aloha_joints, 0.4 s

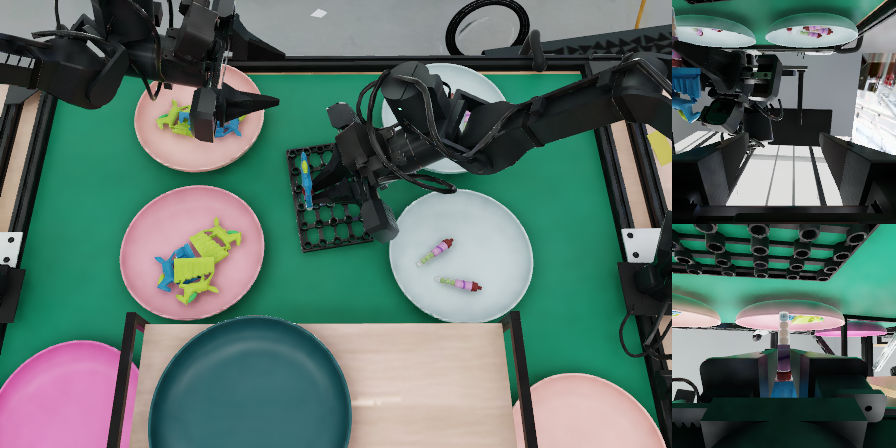R joints -24 112 54 28 -36 -19, 105 12 85, -24 88 -41, -96 -27 -1, 10. L joints 47 101 49 37 50 11, 228 61 170, -8 -98 -18, 100 -8 -1, 67. Camera -220 -14 749, 39 -1 -92, -1 -100 0
[0.815, 1.768, 0.855, 0.647, 0.864, 0.197, 0.84, -0.423, 1.948, 0.934, 0.481, -0.626, -0.337, 0.12]

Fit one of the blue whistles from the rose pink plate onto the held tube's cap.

[0.815, 1.768, 0.855, 0.647, 0.864, 0.197, 0.86, -0.389, 1.954, 0.915, 0.513, -0.612, -0.327, 0.00]
